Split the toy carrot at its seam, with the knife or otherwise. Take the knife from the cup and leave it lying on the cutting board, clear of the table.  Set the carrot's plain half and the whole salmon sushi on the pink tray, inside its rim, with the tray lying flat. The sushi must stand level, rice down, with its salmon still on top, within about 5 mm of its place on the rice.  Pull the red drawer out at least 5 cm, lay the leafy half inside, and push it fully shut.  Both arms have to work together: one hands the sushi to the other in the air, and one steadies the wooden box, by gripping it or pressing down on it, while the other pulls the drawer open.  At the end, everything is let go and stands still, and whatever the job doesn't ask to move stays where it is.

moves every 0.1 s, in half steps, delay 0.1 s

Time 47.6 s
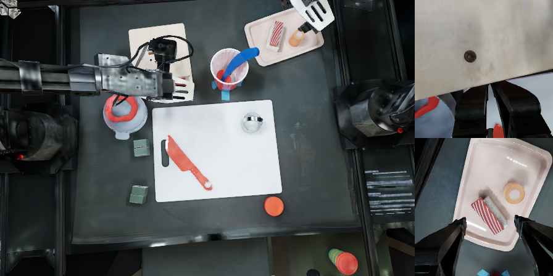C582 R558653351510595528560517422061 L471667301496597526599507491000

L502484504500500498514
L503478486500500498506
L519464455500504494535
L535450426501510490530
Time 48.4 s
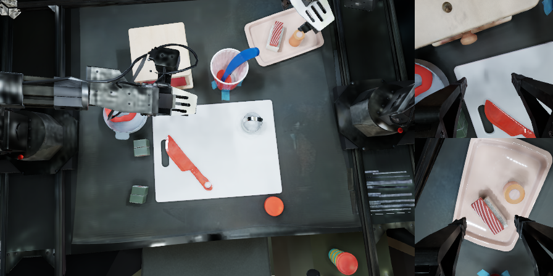C582 R558653351510595528560517422061 L476658291503596527599501485061

L511490489
L511490491
L511490491
L511492491
L509494491
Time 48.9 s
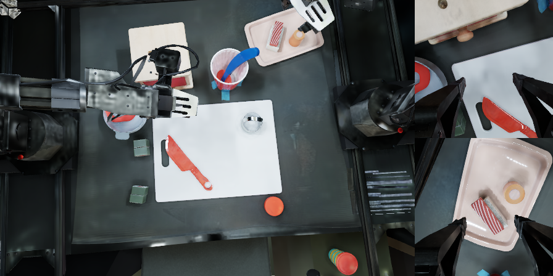C582 R558653351510595528560517422061 L476657290504596527599500485061

L504496494
L504496496
hold
hold
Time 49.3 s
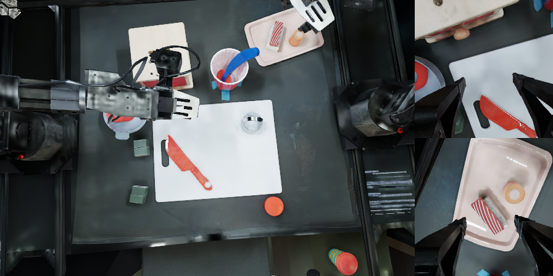C582 R558653351510595528560517422061 L477657290505596527599499484061

hold
hold
hold
hold
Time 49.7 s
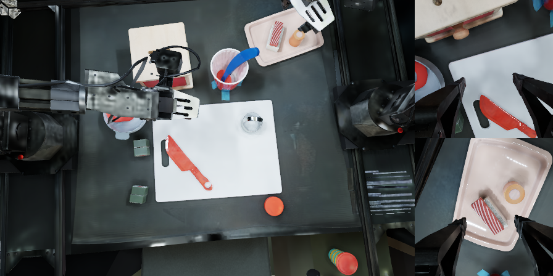C582 R558653351510595528560517422061 L477657290505596527599499484061

hold
hold
hold
hold
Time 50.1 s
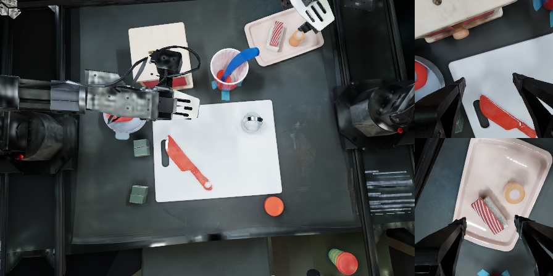C582 R558653351510595528560517422061 L477657289505596527599499484061

hold
hold
hold
hold
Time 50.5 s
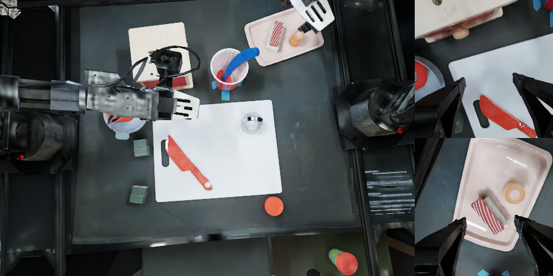C582 R558653351510595528560517422061 L477657289505596527599499484061

done
